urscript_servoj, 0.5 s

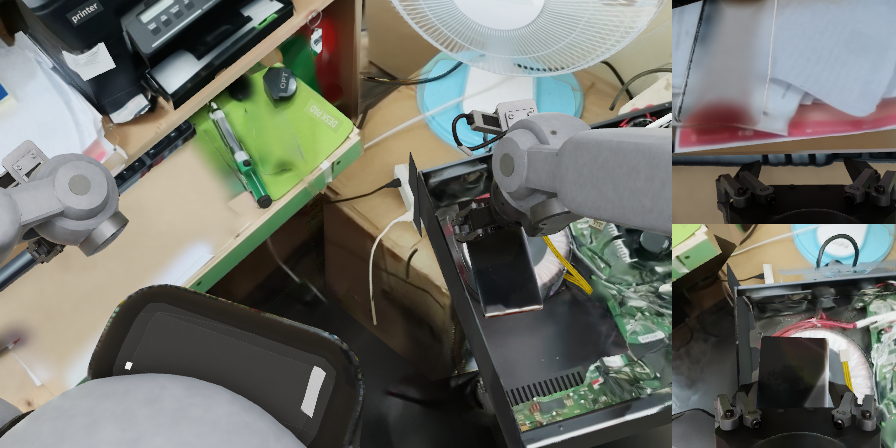R joints -127 -72 64 96 144 -26 19, 513 -107 78, 23 5 -97, 47 -88 7, 77. L joints 40 -17 21 -111 -131 -20 -74, 383 445 13, 26 38 -89, 89 -44 7, 90. Camera -9 -58 1042, 44 14 -89, 30 -95 0
servoj([-2.2153, -1.2538, 1.1088, 1.6749, 2.5148, -0.4608, 0.3306]) # right
rq_move(37) # right
servoj([0.6905, -0.3015, 0.3706, -1.9405, -2.2864, -0.3476, -1.2888]) # left
rq_move(0) # left

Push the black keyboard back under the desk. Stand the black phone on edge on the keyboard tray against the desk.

servoj([-2.1510, -1.2376, 1.1187, 1.7038, 2.5397, -0.4976, 0.3359]) # right
rq_move(71) # right
servoj([0.6439, -0.2898, 0.4223, -1.9349, -2.3000, -0.3562, -1.2779]) # left
